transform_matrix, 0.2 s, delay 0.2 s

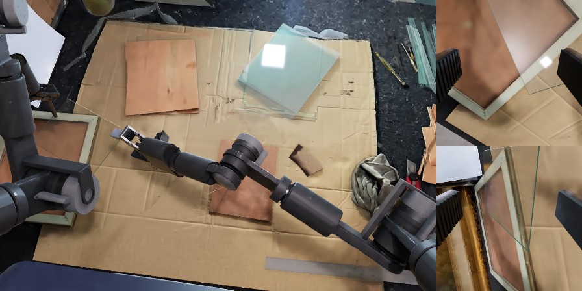R 453 241 84, 36 79 -50, -16 -47 -87, 74. L 445 428 150, -7 2 -100, 69 -72 -6, 74. Camera 49 -49 975, 43 6 -90, 14 -99 0
right matrix: 0.920 -0.160 0.358 0.453 -0.390 -0.472 0.791 0.241 0.042 -0.867 -0.496 0.084; gripper: 0.074
left matrix: 0.723 0.687 -0.065 0.445 0.689 -0.724 0.017 0.428 -0.036 -0.058 -0.998 0.150; gripper: 0.074

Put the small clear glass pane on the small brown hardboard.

right matrix: 0.922 -0.173 0.345 0.435 -0.386 -0.402 0.830 0.275 -0.005 -0.899 -0.438 0.074
left matrix: 0.724 0.686 -0.066 0.446 0.688 -0.725 0.018 0.428 -0.036 -0.059 -0.998 0.150
